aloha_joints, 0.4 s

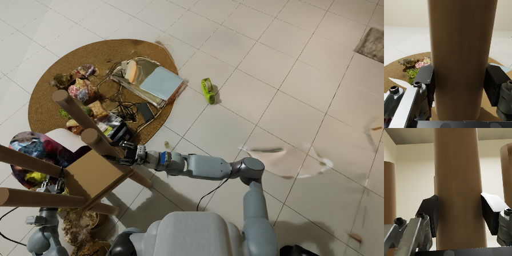R joints -5 81 -48 103 60 21 -1, 324 333 771, 5 84 53, 100 -5 -1, 43. L joints 121 -61 -93 -102 -62 -1 34, 300 652 533, 99 13 -3, 13 -99 4, 44. Camera 100 0 1458, 41 1 -91, 1 -100 -1
[2.114, -1.058, -1.621, -1.787, -1.085, -0.022, 0.589, 0.43, -0.082, 1.415, -0.833, 1.790, 1.048, 0.369, -0.011, 0.42]

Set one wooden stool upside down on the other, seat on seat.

[2.118, -1.058, -1.615, -1.789, -1.082, -0.019, 0.593, 0.59, -0.083, 1.413, -0.840, 1.786, 1.047, 0.365, -0.015, 0.58]
